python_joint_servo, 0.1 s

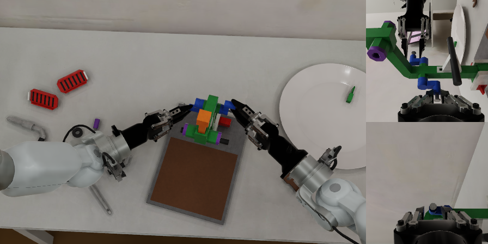R joints -19 35 -55 84 147 -5 -38, 571 -82 200, 67 74 2, 3 0 -100, 37. L joints -11 -61 110 -66 5 -4 -61, 586 23 140, 56 -83 -1, 0 1 -100, 16. Camera 113 -1 1092, 42 3 -91, 8 -100 0
right.servo_j([-0.336, 0.609, -0.966, 1.468, 2.561, -0.094, -0.668])
right.gripper.move(0.037)
left.servo_j([-0.185, -1.073, 1.916, -1.156, 0.088, -0.067, -1.059])
left.gripper.move(0.016)

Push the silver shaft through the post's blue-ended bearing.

right.servo_j([-0.336, 0.610, -0.967, 1.466, 2.561, -0.094, -0.670])
right.gripper.move(0.038)
left.gripper.move(0.000)
